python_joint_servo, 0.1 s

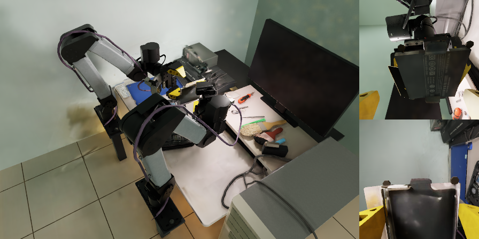R joints 9 83 29 48 -65 89, 293 -30 199, 27 96 -4, -8 -2 -100, 82. L joints -11 75 25 49 67 90, 258 24 217, 20 -98 -1, -1 0 -100, 94. Camera -123 -568 787, 36 58 -73, 84 -53 -1
right.servo_j([0.160, 1.442, 0.500, 0.842, -1.137, 1.549])
right.gripper.move(0.082)
left.servo_j([-0.193, 1.307, 0.428, 0.862, 1.167, 1.575])
left.gripper.move(0.094)

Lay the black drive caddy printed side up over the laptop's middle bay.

right.servo_j([0.174, 1.428, 0.517, 0.877, -1.072, 1.567])
right.gripper.move(0.065)
